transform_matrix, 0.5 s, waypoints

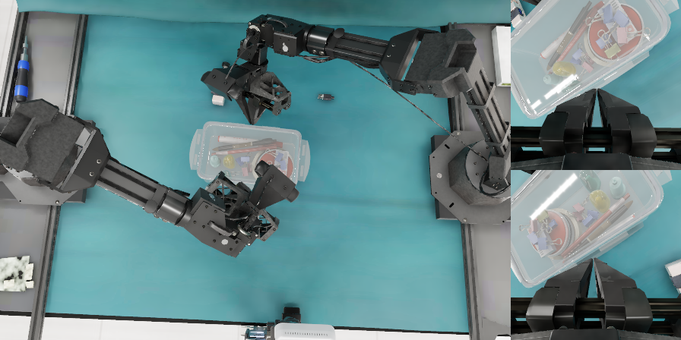R 96 23 69, -56 5 -83, 55 77 -32, 0. L -61 31 65, 55 -4 -83, -55 -77 -33, 0. Camera -237 -1 969, 24 1 -97, 4 -100 0
right matrix: -0.622 0.547 -0.561 0.096 0.631 0.774 0.055 0.023 0.464 -0.320 -0.826 0.069; gripper: 0.000
left matrix: 0.628 -0.547 0.554 -0.061 -0.639 -0.769 -0.036 0.031 0.445 -0.332 -0.832 0.065; gripper: 0.000

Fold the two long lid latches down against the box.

right matrix: -0.627 0.537 -0.564 0.066 0.630 0.775 0.038 0.026 0.458 -0.332 -0.825 0.063
left matrix: 0.630 -0.542 0.557 -0.038 -0.636 -0.771 -0.031 0.030 0.446 -0.335 -0.830 0.064
